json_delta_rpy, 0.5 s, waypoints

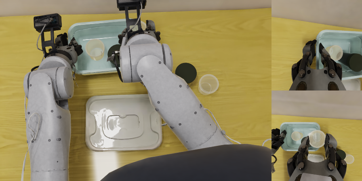R 554 -25 163, 64 -2 -77, -3 -100 0, 51. L 585 171 71, 71 -13 -69, -3 -99 15, 8. Camera 186 29 1008, 24 -3 -97, -13 -99 0

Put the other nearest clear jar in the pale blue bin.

{"right": {"position": {"x": 33.4, "y": 41.3, "z": -32.8}, "rotation": {"roll": -0.2, "pitch": -0.5, "yaw": -3.3}, "grip": 0.09}, "left": {"position": {"x": -0.1, "y": -0.1, "z": -0.1}, "grip": 0.00}}
